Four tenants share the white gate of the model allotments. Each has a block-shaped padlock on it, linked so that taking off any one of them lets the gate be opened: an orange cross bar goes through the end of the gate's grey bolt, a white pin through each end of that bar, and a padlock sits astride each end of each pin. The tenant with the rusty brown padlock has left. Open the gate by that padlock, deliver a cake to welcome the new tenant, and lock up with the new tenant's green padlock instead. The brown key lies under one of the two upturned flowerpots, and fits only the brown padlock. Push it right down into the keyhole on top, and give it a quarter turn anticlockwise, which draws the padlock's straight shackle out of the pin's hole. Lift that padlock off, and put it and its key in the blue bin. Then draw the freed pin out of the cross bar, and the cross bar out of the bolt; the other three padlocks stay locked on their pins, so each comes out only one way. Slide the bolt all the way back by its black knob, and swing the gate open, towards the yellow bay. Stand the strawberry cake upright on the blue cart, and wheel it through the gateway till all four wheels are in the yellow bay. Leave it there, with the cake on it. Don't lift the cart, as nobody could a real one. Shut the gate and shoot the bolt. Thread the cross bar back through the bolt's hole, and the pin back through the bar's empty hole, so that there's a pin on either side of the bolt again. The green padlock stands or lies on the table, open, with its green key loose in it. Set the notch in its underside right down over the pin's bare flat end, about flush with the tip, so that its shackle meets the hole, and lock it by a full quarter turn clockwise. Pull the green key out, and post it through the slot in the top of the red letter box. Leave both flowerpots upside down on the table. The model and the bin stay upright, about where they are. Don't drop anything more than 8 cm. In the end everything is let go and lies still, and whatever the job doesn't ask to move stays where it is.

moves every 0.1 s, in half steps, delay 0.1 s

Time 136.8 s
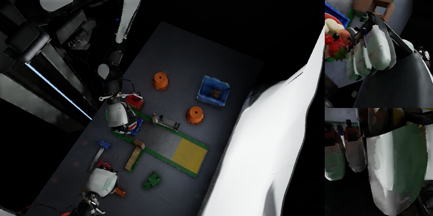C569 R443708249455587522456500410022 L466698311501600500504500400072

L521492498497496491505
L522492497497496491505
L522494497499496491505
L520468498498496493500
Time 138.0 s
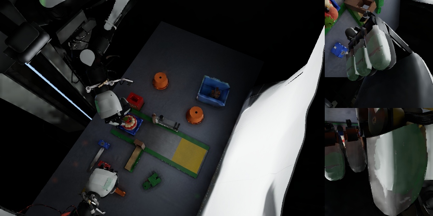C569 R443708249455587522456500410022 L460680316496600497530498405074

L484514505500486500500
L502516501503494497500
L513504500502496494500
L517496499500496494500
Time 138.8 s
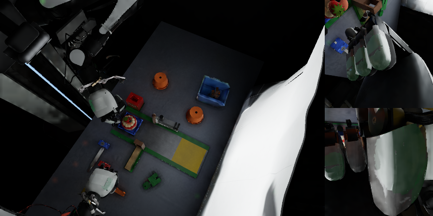C569 R443708249455587522456500410022 L454681317492600496538499407074

L519496500500496494500
L521494500498496493500
L521494500498496493500
L521494500499496491500
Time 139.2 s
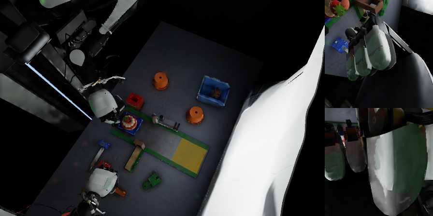C569 R443708249455587522456500410022 L453681317492600496538500407074

L521494500501494492500
L521494500500496494500
L519494500500496494500
L521494500499496491500
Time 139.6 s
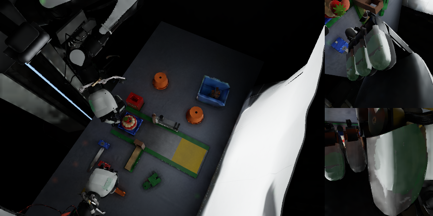C569 R443708249455587522456500410022 L453681317492600497537500407074

L521494500499494491500
L521494500499494491500
L519494500500496494500
L519494500500496494500
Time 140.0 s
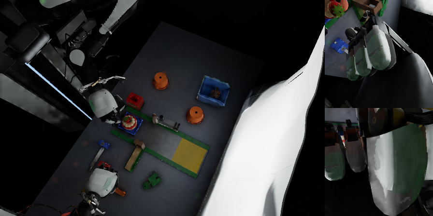C569 R443708249455587522456500410022 L454681317493600496538499408074

L521494500498496493500
L521494500499496491500
L521494500501496492500
L518494502500496494500
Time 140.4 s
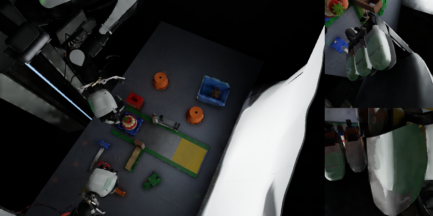C569 R443708249455587522456500410022 L453681317492600496537499407074

L520494502498494493500
L521494500499494491500
L521494500499496491500
L519494500500496494500
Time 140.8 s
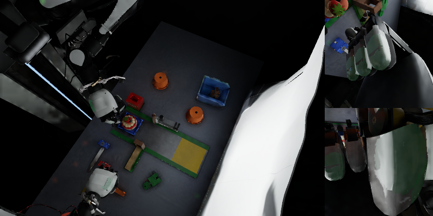C569 R443708249455587522456500410022 L454681317492600496538499408074

L520496502500496494500
L519496500500496494500
L521494500499496491500
L521494500499496491500
